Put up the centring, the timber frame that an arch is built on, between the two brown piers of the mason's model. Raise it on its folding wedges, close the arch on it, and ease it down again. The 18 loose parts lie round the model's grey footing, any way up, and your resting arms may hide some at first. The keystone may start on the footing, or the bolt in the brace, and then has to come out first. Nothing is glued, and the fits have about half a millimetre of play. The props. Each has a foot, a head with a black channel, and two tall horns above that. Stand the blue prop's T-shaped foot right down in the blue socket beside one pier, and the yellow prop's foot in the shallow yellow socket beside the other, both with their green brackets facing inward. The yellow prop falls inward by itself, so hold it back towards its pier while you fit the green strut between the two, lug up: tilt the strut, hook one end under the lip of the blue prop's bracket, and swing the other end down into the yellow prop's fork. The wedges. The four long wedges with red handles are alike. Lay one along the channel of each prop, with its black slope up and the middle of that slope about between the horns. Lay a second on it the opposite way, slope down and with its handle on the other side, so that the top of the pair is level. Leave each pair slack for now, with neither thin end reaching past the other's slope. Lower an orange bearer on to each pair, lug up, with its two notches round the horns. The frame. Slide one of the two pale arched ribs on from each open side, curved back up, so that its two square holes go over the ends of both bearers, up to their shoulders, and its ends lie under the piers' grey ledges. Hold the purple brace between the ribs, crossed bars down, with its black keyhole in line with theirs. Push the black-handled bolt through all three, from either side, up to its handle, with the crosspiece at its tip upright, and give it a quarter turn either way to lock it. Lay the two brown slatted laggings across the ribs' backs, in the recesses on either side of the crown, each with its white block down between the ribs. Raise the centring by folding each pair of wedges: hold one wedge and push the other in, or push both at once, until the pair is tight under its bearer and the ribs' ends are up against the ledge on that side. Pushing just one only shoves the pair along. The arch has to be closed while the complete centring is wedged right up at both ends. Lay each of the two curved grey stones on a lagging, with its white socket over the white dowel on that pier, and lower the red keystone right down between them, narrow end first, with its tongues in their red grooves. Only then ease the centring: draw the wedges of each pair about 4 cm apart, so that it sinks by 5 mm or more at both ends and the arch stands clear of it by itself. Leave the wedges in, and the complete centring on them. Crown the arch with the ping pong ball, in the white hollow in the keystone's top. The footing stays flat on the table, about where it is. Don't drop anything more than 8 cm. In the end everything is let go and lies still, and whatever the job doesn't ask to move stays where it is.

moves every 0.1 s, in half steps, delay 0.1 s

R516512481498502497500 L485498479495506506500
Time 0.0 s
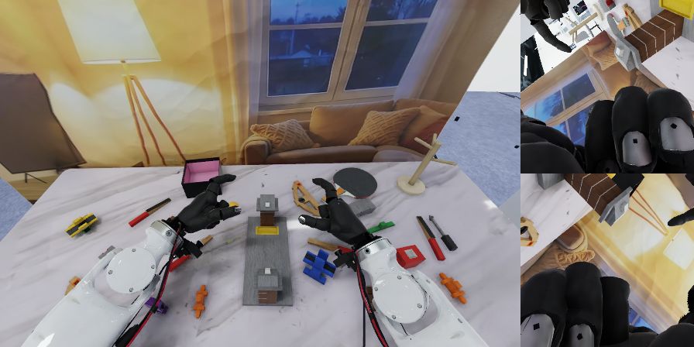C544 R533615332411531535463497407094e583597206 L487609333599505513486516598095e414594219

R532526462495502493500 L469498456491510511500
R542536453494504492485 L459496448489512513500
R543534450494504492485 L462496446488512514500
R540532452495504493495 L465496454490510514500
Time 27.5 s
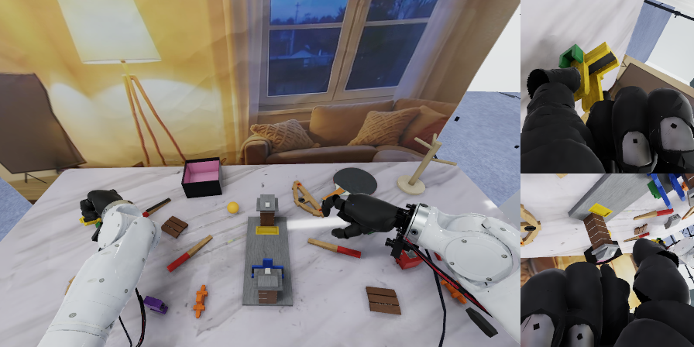C544 R544612321432573493518507402034e606581217 L385633347437577511450450571029e433595237

L491490494469508515490
L491490494470508516490
L492490496472508515490
L493494493470506514490
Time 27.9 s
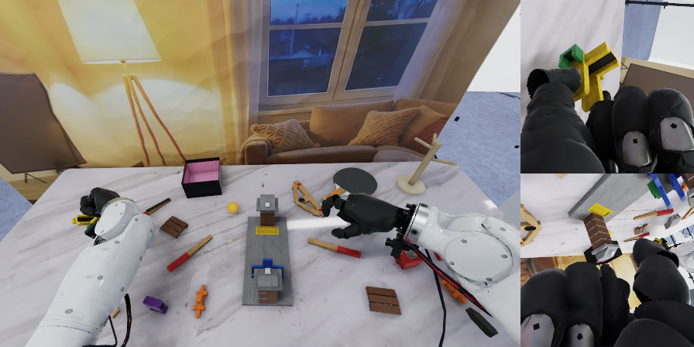C544 R544612321432573493518507402034e606581217 L384632345430572498458462582029e430594238

L491494494470506516490
L491498494470508516490
L491502494469508515490
L490504493469506515490
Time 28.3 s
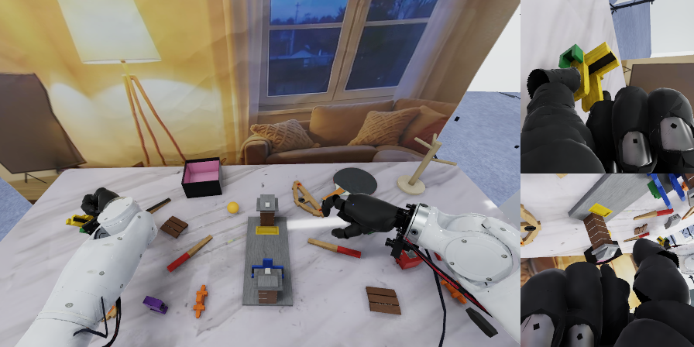C544 R544612321432573493518507402034e606581217 L382633343423562486466478592029e428593240

L491510494472506515490
L492514496475506513490
L493512497481504508490
L496508501493500505490
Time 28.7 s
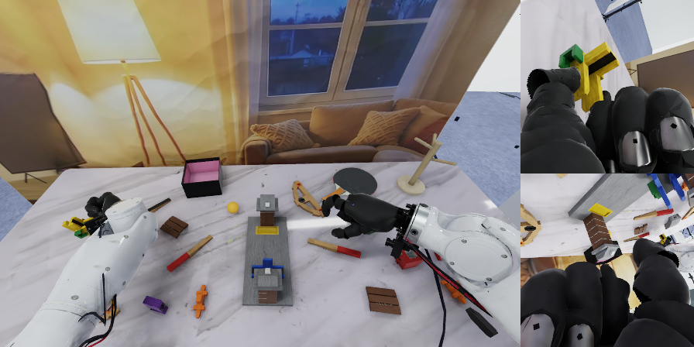C544 R544612321432573493518507402034e606581217 L381635341417551478472494596029e427591242

L497510502
L501512502
L502512503
L502514503
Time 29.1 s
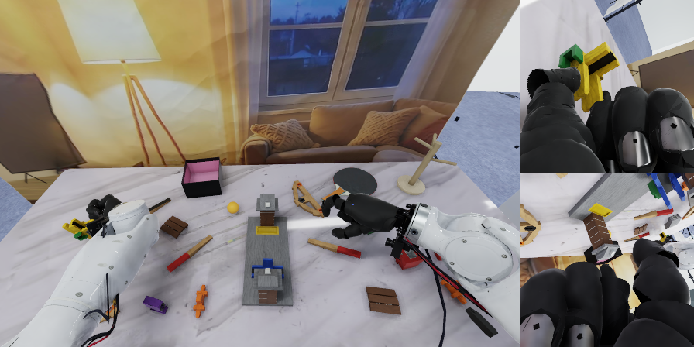C544 R544612321432573493518507402034e606581217 L380638341416549477471495596029e428590244

L502508503
hold
L501498504
hold
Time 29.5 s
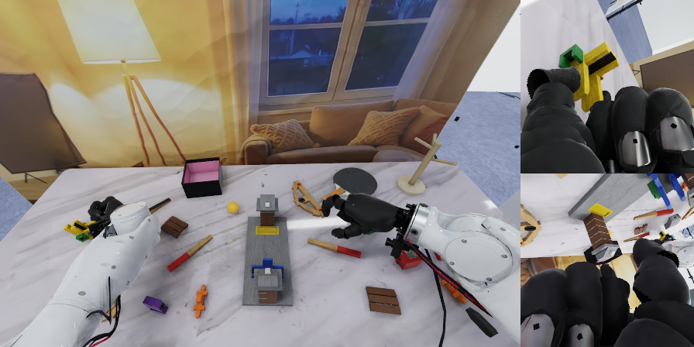C544 R544612321432573493518507402034e606581217 L380639341416549477471496596029e428590244

hold
hold
L501502502
L501508502499498498490
L501510502
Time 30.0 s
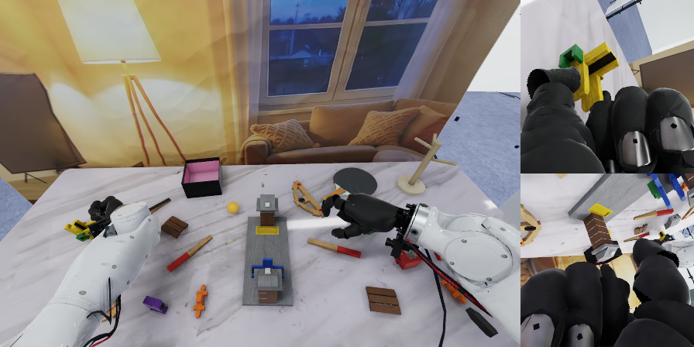C544 R544612321432573493518507402035e606581217 L381640341416549477471495596029e428590245

L501510502
L500506500
hold
hold
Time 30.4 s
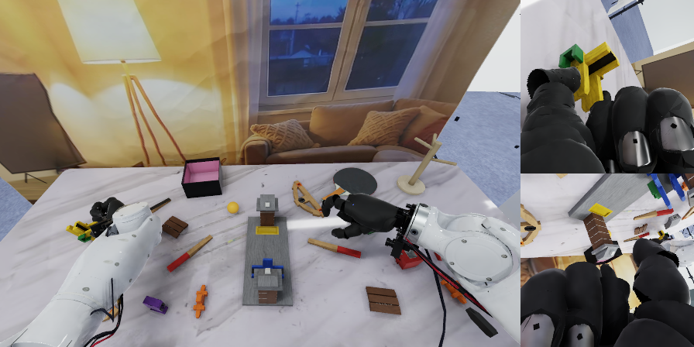C544 R544612321432573493518507402035e606581217 L381641341417550476470496595029e429589246

hold
L500502500500500500514
hold
L500502500500500500496
L501500502500500500490
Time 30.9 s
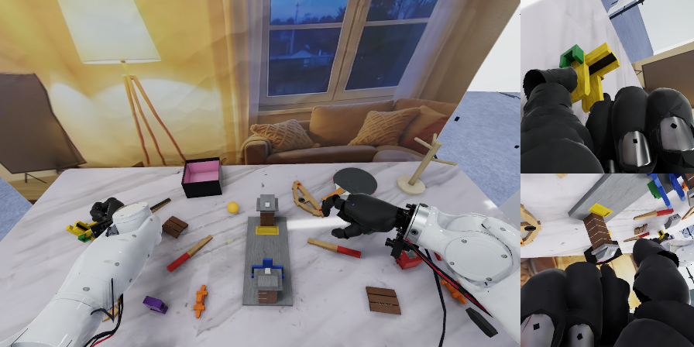C544 R544612321432573493518507402035e606581217 L380641341417550476470496595031e429589246

hold
hold
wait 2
L500500500500500500511
L500500500500500500511
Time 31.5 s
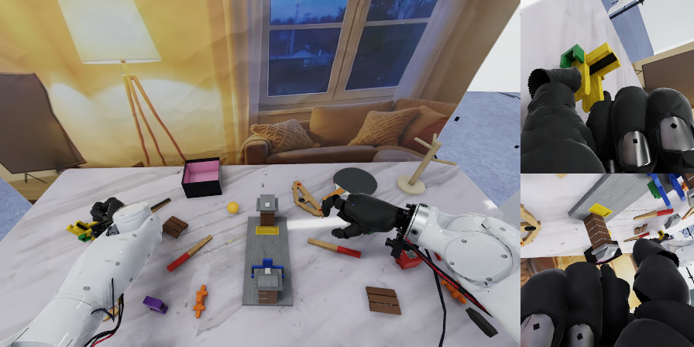C544 R544612321432573493518507402035e606581217 L381641341417550476470496595029e429589246

hold
hold
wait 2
L508496501
L515492504
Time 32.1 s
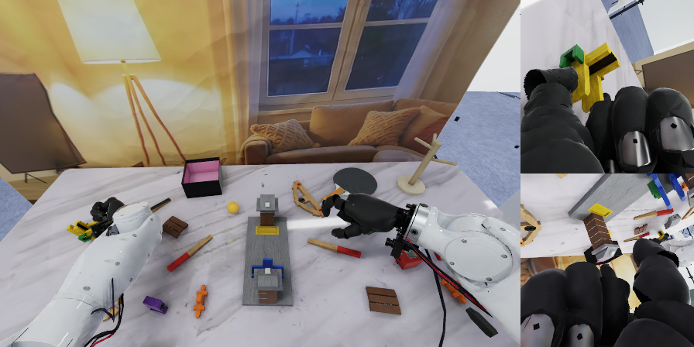C544 R544612321432573493518507402035e606581217 L381641341417550476470496595034e430589246

L522486507
L521484509
L516490508
L513492505
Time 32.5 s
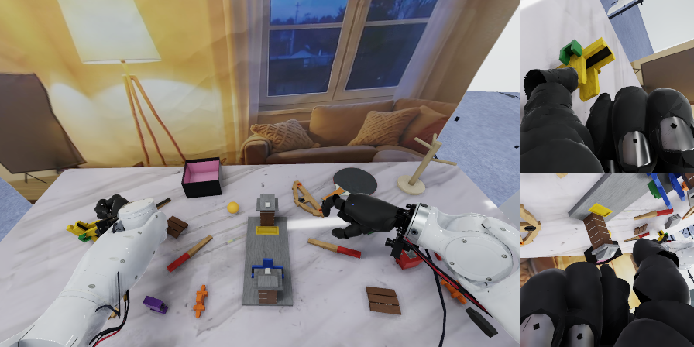C544 R544612321432573493518507402035e606581217 L384639342417550476470496595034e431589247

L512492504
L513490505
L513490505
L513490505
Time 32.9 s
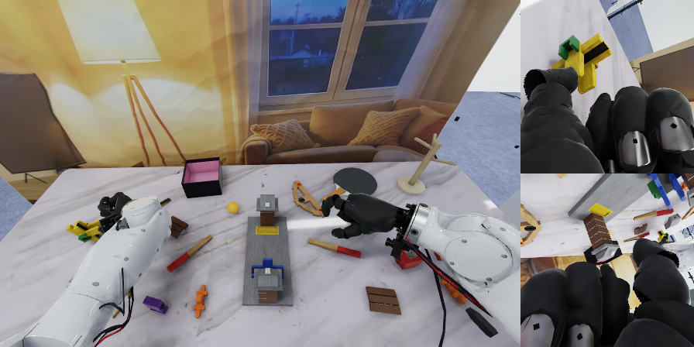C544 R544612321432573493518507402035e606581217 L387638343417550476470496595034e432589247

L513492505
L508494504
L504496502
hold
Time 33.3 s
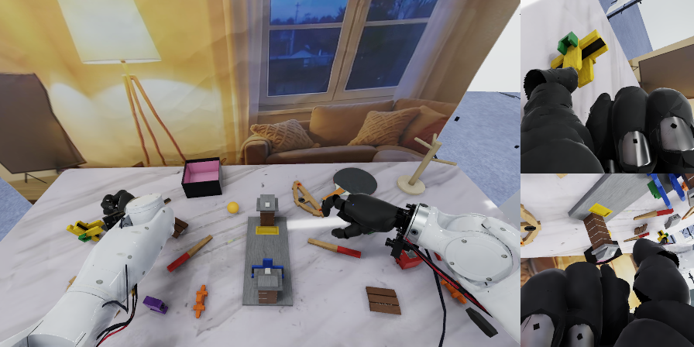C544 R544612321432573493518507402035e606581217 L389637344417550476470496595034e432589247

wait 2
L491490494506502488500
L483482490514506475500
L470478485518506473500
L470478482518506473500
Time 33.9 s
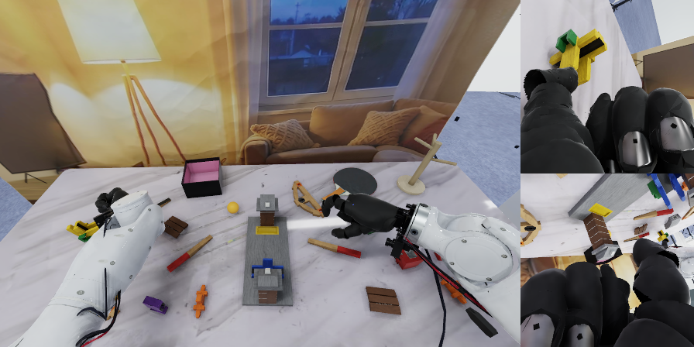C544 R544612321432573493518507402035e606581217 L387634343424563484473493596034e428592241

L473478482518506473500
L472476481518506473500
L472476481516506471505
L470476482516506471505
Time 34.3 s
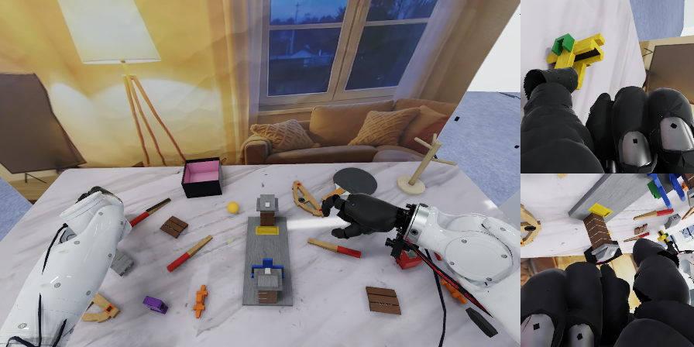C544 R544612321432573493518507402035e606581217 L384630341437578495476487596035e423594232

L468476483518506473500
L468478483516506474500
L470478482516506474500
L470478482516504474500
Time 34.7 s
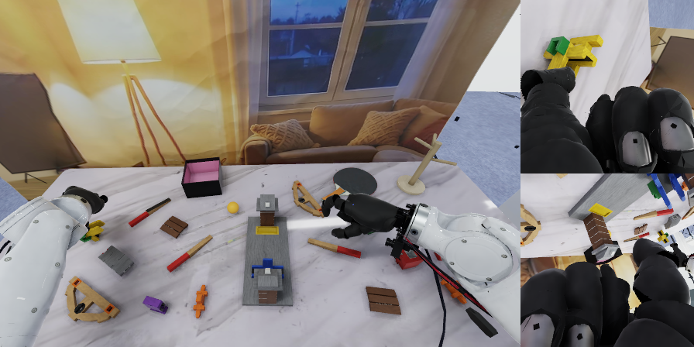C544 R544612321432573493518507402035e606581217 L379625338458590510478479595037e418595224

L474490487512502482500
L478502493506502491500
L485512496504502492500
L488510496
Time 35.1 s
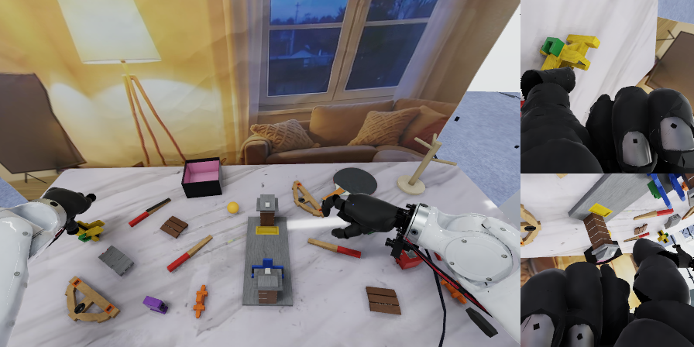C544 R544612321432573493518507402035e606581217 L376624337467593517478475594037e416595221

L492506496
L496500498
L496500498
L496500498
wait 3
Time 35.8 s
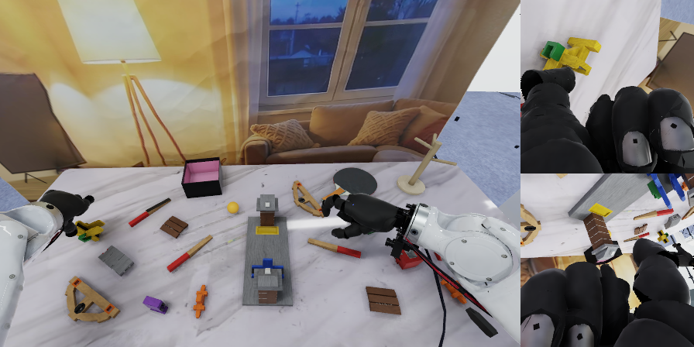C544 R544612321432573493518507402035e606581217 L375625336468593517478475594037e415595220

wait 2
L493518505
L490534507499498498500
L492530503
L493522505
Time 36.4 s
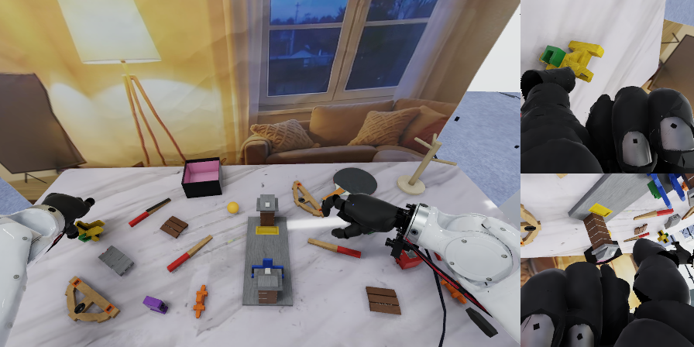C544 R544612321432573493518507402035e606581217 L373629337468593516477476594037e415595221

L492522506
L493522505
L495518503
L495514503
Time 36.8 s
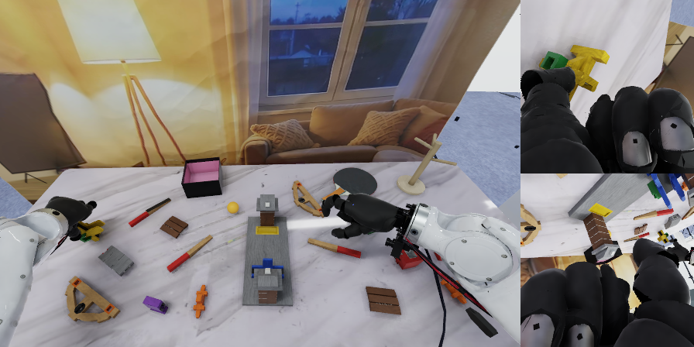C544 R544612321432573493518507402035e606581217 L372633338469594516477476594037e415594222

L494514502
L497508502
L498510501
L498512504
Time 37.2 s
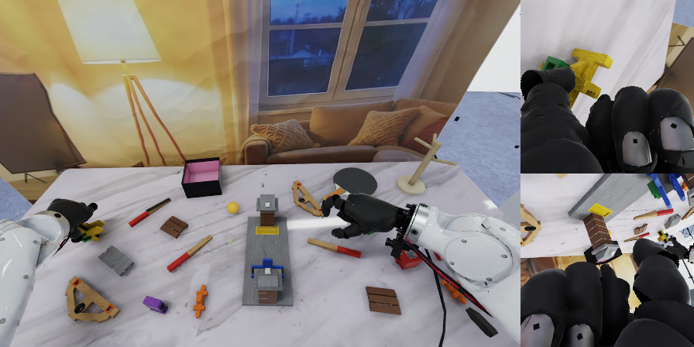C544 R544612321432573493518507402035e606581217 L371635338469594516477476594037e414594222

L497510502
L498502501500500500490
L498498501501500502490
L500500500
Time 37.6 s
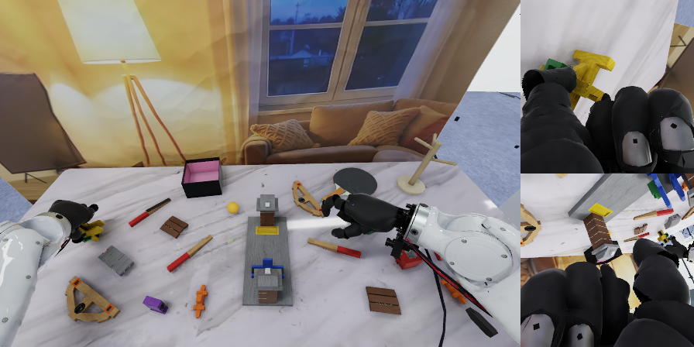C544 R544612321432573493518507402035e606581217 L371637338469594516477476594033e414594223

hold
hold
hold
L501500502500500500492
L501500502500500500492
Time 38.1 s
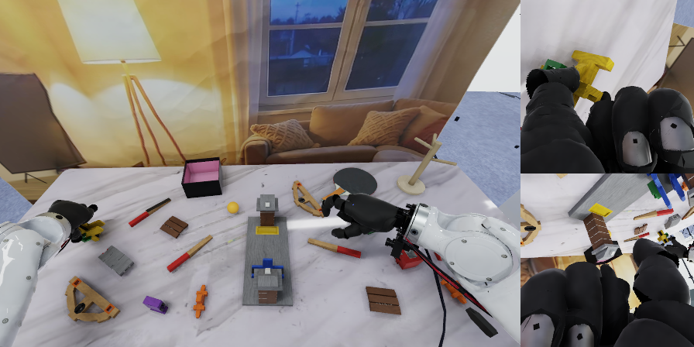C544 R544612321432573493518507402035e606581217 L371637338468593517477475594028e414594223

hold
hold
hold
L500500500500500500476
L500500500500500500476
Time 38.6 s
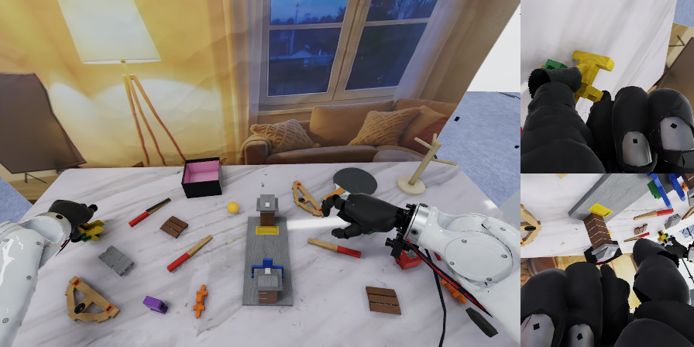C544 R544612321432573493518507402035e606580217 L371637338468593517477475594028e414594223

L500500500500500500476
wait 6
R523512511502498489500 L510476500500500497490
R548522522502496479500 L519452499501502494490
R562524529504498475500 L540450501504504488490
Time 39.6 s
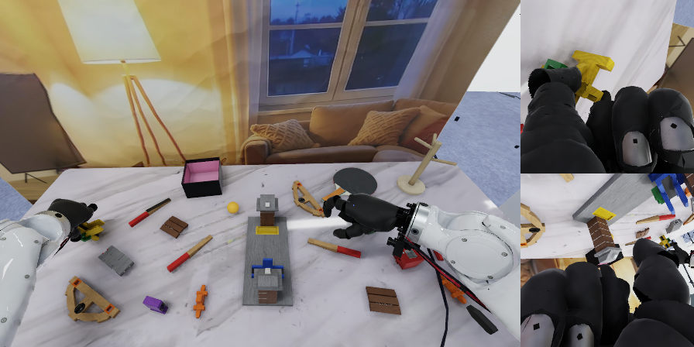C544 R546614322437577492520507402035e607580218 L372634338469594516476476594028e415594222

R564524531504498475500 L558464498503504483490
R559524527504498478500 L567472497502504482490
R560522529505498477496 L565474498503504480490
R561524528504498475500 L568478499505504479490
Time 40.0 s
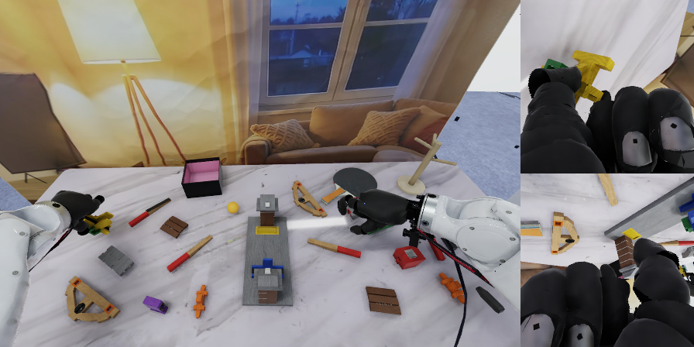C544 R559620328452587494523506403035e607577223 L384627338481597518476478595028e419596222

R561524528503498476500 L569480497503504480490
R536512519501500487500 L543488499502504489490
R536512519504500488500 L543488499504504488490
R548522522505498479500e506480523 L559490497502504482490
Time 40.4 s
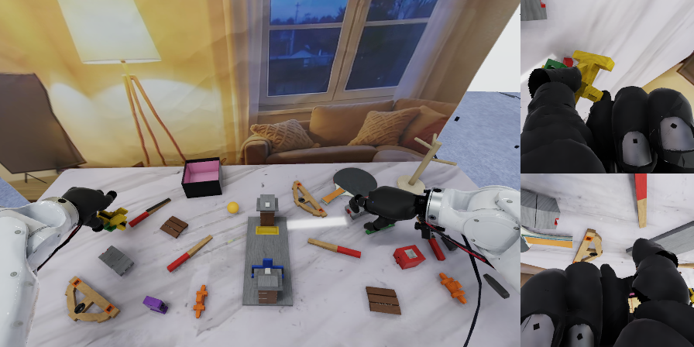C544 R569624332465594495525505403034e608575227 L395623338493598521476478595028e424598221

R559526527503498476500e508476529 L572488498502504479490
R537514518501498484500 L543490499504502488490
R534512517501498487495 L543492499504504488490
R547520521503498480495 L559496497502504482490
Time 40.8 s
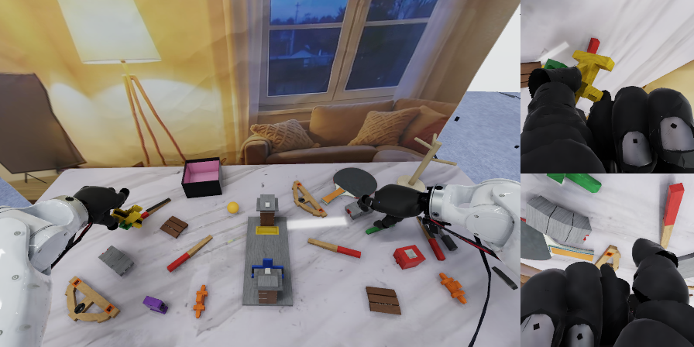C544 R578628336478598497527503404032e608573231 L406622337505597522476479595027e429600221

R555522525505500479500 L574494497502506479490
R530512515502498489500 L545496498504504488490e510504493
R521510512501498492500e504480517 L545498498504504488490e509504491
R528514515502498486500e506478518 L558500496502504482490
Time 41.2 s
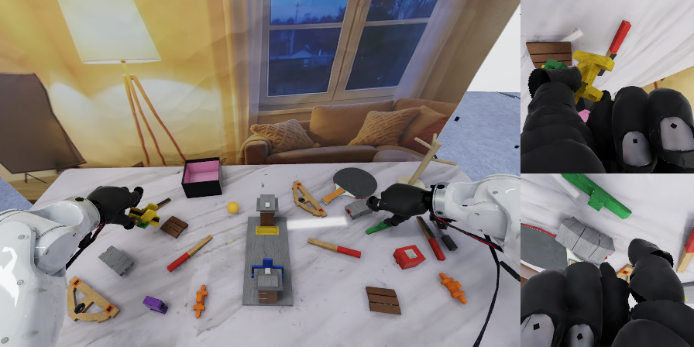C544 R587631340490599499529502404028e607571235 L418621337517596524476480595027e434601220

R541520513500498483500 L574500497502504479490
R523510511501500492500 L545500498502502489490
R507512507 L548500498501504487490
R506518505500500497500 L562500498502504482490
